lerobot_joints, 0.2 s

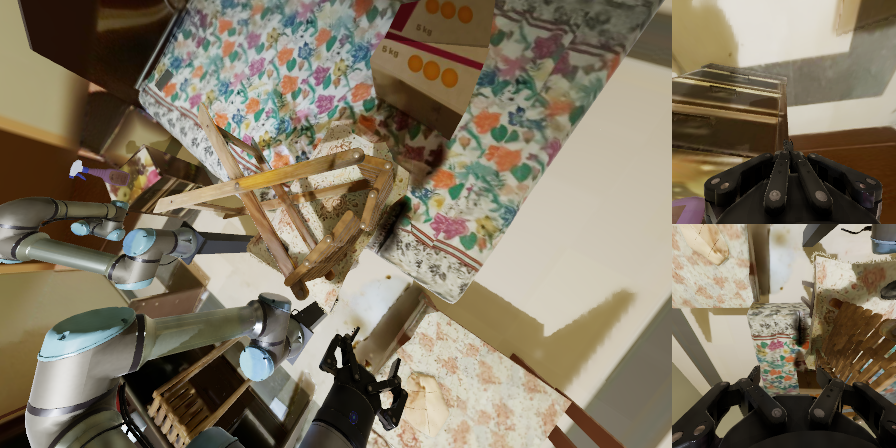R joints 23 -114 104 -92 -64 -62, 372 -584 1004, 47 2 -88, 2 100 3, 87. L joints 192 -33 102 -190 -102 19, -228 1034 464, 9 54 -84, -99 17 0, 0. Camera 555 -513 1458, -6 28 -96, 54 -80 -27
{"right_j1.pos": 23.0, "right_j2.pos": -113.8, "right_j3.pos": 104.3, "right_j4.pos": -92.2, "right_j5.pos": -64.0, "right_j6.pos": -61.7, "right_grip.pos": 100, "left_j1.pos": 192.3, "left_j2.pos": -33.2, "left_j3.pos": 101.9, "left_j4.pos": -190.4, "left_j5.pos": -102.3, "left_j6.pos": 19.2, "left_grip.pos": 0}

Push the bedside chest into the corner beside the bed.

{"right_j1.pos": 23.0, "right_j2.pos": -113.8, "right_j3.pos": 104.3, "right_j4.pos": -92.2, "right_j5.pos": -64.0, "right_j6.pos": -61.7, "right_grip.pos": 100, "left_j1.pos": 192.3, "left_j2.pos": -33.3, "left_j3.pos": 102.4, "left_j4.pos": -190.8, "left_j5.pos": -102.3, "left_j6.pos": 19.1, "left_grip.pos": 0}
